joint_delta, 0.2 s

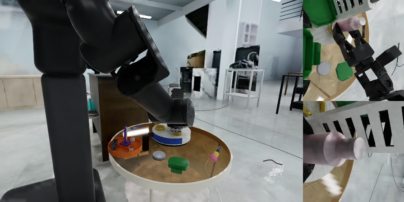R joints -15 -35 51 -71 -27 -8 19, 448 -102 102, 55 69 -47, 78 -62 0, 38. L joints -8 44 -47 -140 39 59 11, 287 -16 244, 38 -61 -69, -85 -53 -1, 78. Camera -2 -698 377, 44 87 -21, 89 -45 1

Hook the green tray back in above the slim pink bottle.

R498508501518503490505488 L500500500500500500500485
